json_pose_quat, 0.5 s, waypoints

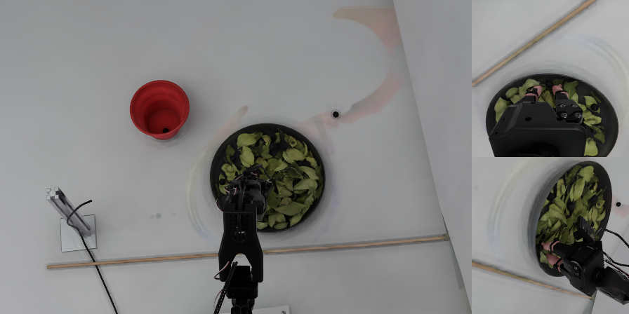R 205 -35 38, -6 -3 -100, 59 81 -6, 17. Camera -146 27 1358, 33 -4 -94, -12 -99 0
{"arm": {"position": [0.205, -0.035, 0.038], "rotation": [0.025, -0.309, -0.950, 0.025], "gripper": 0.017}}

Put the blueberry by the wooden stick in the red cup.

{"arm": {"position": [0.208, -0.041, 0.019], "rotation": [0.024, -0.306, -0.951, 0.024], "gripper": 0.016}}
